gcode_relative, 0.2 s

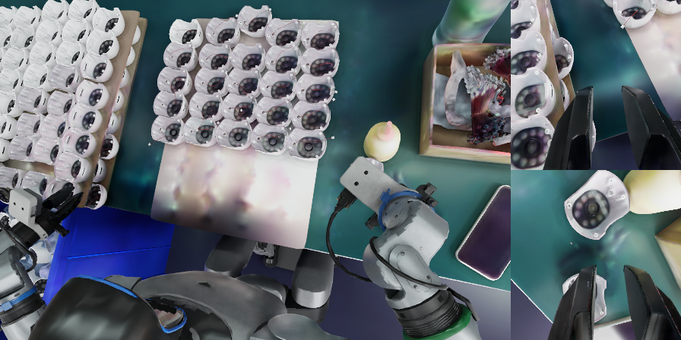R 233 -247 131, 31 8 -95, 82 -52 22, 20. L 141 366 148, 77 -18 -61, -29 -95 -9, 21. Camera 168 -186 709, 12 29 -95, 17 -95 -27

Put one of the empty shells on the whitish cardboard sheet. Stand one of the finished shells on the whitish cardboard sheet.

T1 G91 G1 X8.7 Y4.1 Z-6.0 A-3.8 B3.4 C5.4 S19.9
T2 G91 G1 X-5.8 Y2.7 Z-9.2 A1.3 B0.1 C1.6 S20.1
